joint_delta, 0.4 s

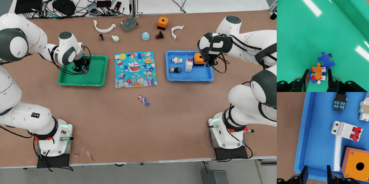R joints -36 -24 52 -157 30 137 -107, 370 -449 152, 0 0 -100, 99 14 0, 36. L joints -12 18 -5 -144 6 160 -64, 439 394 22, -1 0 -100, 67 -74 -1, 35. Camera -233 9 1076, 41 0 -91, -4 -100 -1

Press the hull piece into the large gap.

R500500500500500500500501 L502509500504502504504499
